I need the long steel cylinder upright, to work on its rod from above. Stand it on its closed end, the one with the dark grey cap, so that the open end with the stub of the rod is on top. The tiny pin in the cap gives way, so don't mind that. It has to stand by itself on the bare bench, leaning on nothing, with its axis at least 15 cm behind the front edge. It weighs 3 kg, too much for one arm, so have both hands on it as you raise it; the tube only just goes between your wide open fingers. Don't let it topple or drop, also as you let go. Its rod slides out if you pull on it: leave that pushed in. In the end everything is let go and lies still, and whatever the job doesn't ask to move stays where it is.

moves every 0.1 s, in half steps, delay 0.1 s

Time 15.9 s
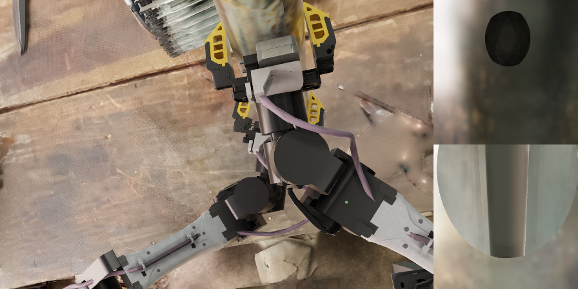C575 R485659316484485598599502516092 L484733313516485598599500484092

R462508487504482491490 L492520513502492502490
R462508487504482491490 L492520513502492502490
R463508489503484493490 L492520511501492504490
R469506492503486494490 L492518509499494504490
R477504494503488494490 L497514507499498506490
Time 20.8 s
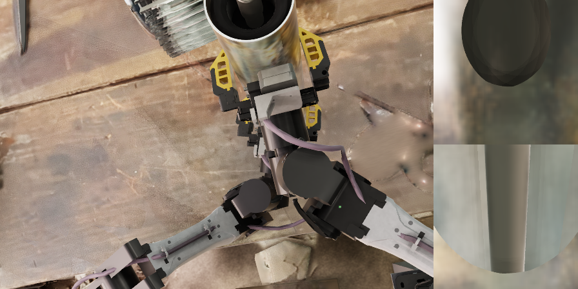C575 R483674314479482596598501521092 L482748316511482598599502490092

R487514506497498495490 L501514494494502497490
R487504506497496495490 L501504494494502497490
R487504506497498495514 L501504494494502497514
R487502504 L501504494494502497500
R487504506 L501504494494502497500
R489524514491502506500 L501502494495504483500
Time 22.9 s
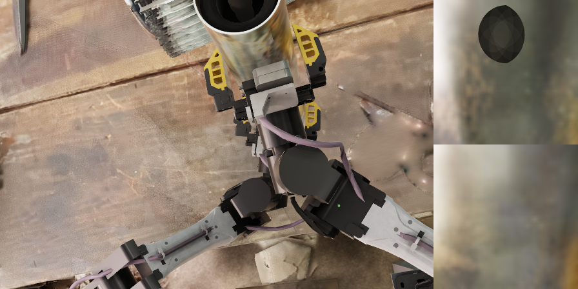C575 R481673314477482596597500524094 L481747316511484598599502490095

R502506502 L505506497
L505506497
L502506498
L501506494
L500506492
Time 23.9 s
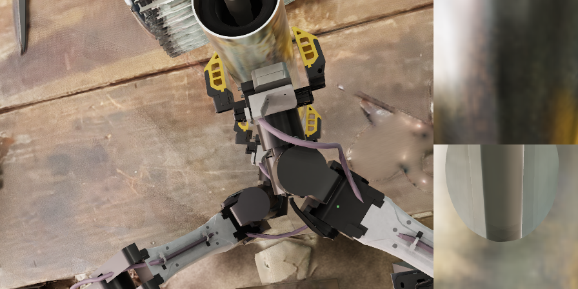C575 R481674314477484596597499523094 L481748311511483598599500489094

R501498496 L490496457
R502498490 L489486451
R505498485 L488476447
R509494475 L478470455
R513488466 L460470472500488502500
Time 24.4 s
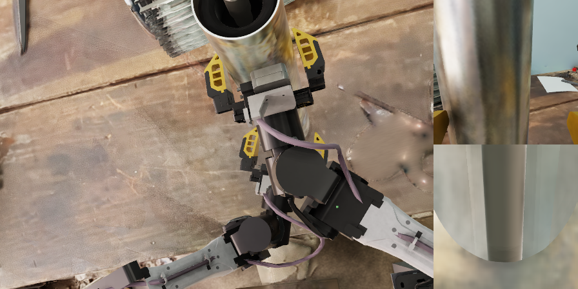C575 R481676314477485596597498523094 L486746297518483597598501482094

R520476449 L444476496498482502500
R522466437505498505500 L435484508498478502500
R526458428505498505500 L436492518496476501500
R525456429503498505500 L441498523495476503500
R523462443 L444502526495476503500
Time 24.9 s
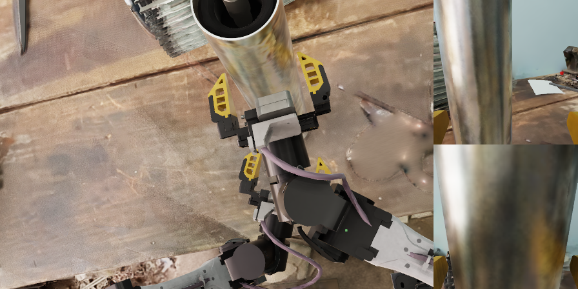C575 R482674304477484596597497523094 L486740287521482596598501479094

R521466451 L445504530495476503500
R518470459 L445504534496476501500
R516470460 L445502534496478501500
R517470464 L444502536496478501500
R516472470 L444502536496478501500
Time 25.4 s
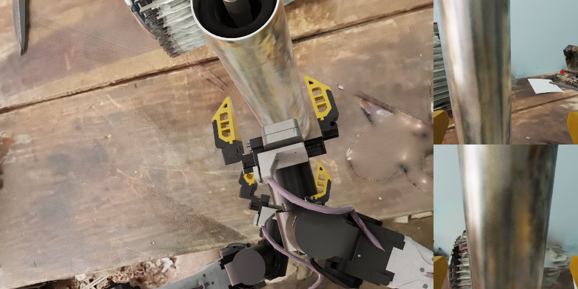C575 R484671296477485596597497522094 L486740286521482596598502479094

R515472474503498505500 L446502537496478501500
R513472476503498505500 L446502537496478501500
R511472474503496505500 L456502530498482502500
R513470474503496507500 L462502528498484500500
R515470476503496507500 L474502522498490500500
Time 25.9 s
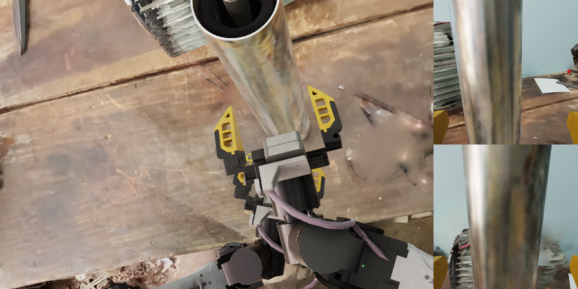C575 R485670292478485596598496521094 L482740287516483597599502484094

R514472482503496507500 L486502512
R511474486503496507500
R508476487503496507500
R507476487503496507500
R506474489505496507500
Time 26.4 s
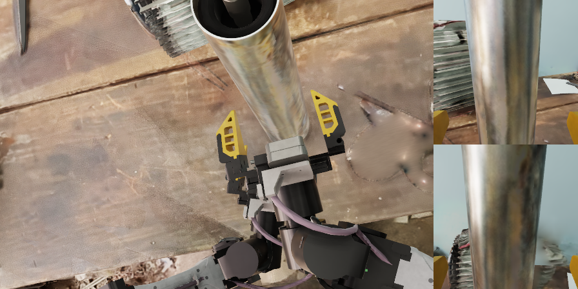C575 R486669291479485597598496521094 L479740289512484598599502488094

R508476491503496507500
R507480493503496507500
R503484494503496505500
R498488498
R494492499
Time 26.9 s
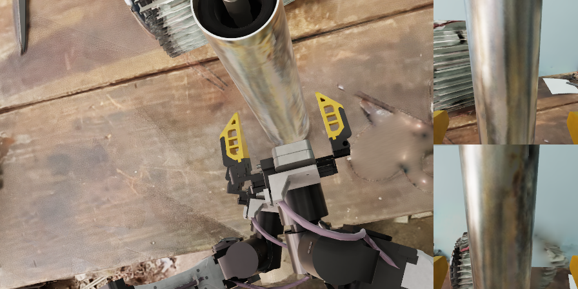C575 R488667290478483596598498522094 L479740289512484598599502488094

R494496499
R496498499
R496500501
R496502501
hold
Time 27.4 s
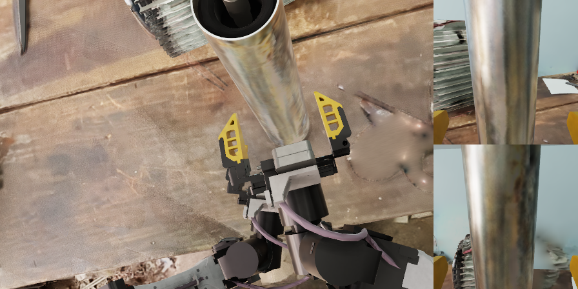C575 R487666290477482596597499523094 L479740289512484598599501488094

hold
hold
hold
hold
hold
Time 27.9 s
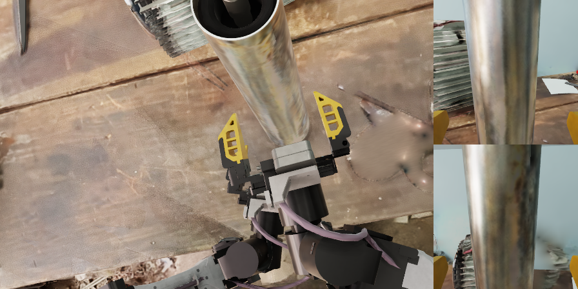C575 R487666290477482596597499523094 L479740289512484598599501488094

hold
hold
hold
hold
hold
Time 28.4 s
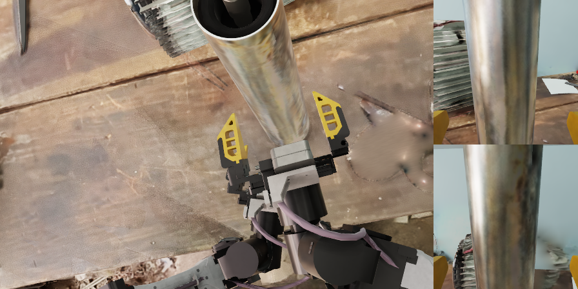C575 R487666290477482596597499523094 L479740289512484598599501488094

hold
hold
hold
hold
hold
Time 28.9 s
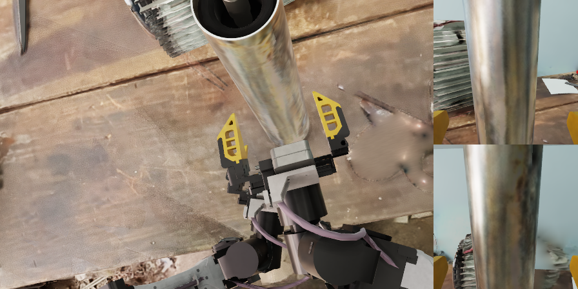C575 R487666290477482596597498523094 L479740289512484598599501488094

done
